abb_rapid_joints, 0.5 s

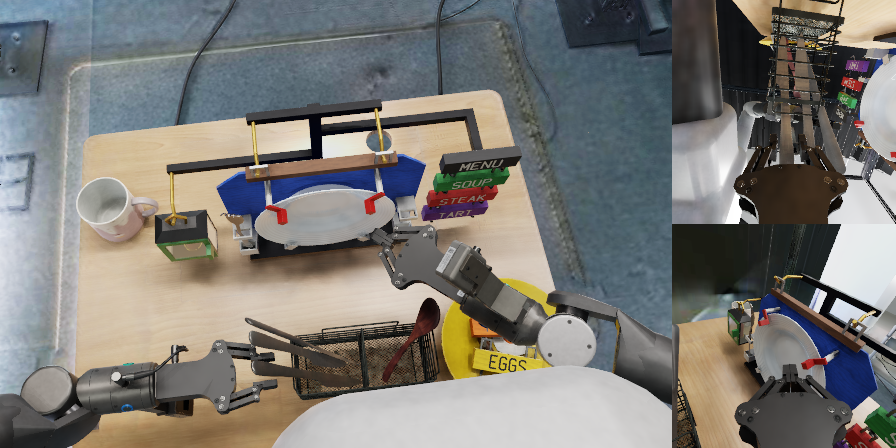R joints 8 66 -61 -126 24 -7 -17, 335 -44 224, 68 71 -17, 73 -63 26, 0. L joints -58 75 122 -102 125 48 40, 188 120 172, 0 -100 -10, 100 1 -10, 27. Camera 96 43 912, 36 -5 -93, -13 -99 0
T_ROB_R: MoveAbsJ [8.0,65.8,-61.2,-125.9,23.5,-6.9,-16.8], vmax, fine, tool0;
T_ROB_R: g_MoveTo 0.0;
T_ROB_L: MoveAbsJ [-58.3,75.2,122.2,-102.3,124.9,47.9,40.1], vmax, fine, tool0;
T_ROB_L: g_MoveTo 27.1;

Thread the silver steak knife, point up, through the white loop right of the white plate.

T_ROB_L: MoveAbsJ [-57.9,74.4,122.2,-103.2,126.4,47.4,37.8], vmax, fine, tool0;
T_ROB_L: g_MoveTo 0.0;
